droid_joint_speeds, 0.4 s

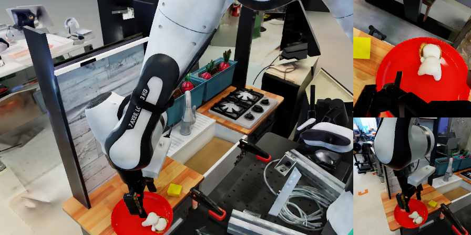R joints 23 45 1 -114 -4 141 -2, 463 198 90, -25 -15 -96, -48 88 -1, 87. Camera 44 567 752, 54 -63 -56, -76 -65 0

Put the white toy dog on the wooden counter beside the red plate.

[-0.09, 0.28, 0.07, 0.14, 0.04, 0.08, -0.02, 0.00]
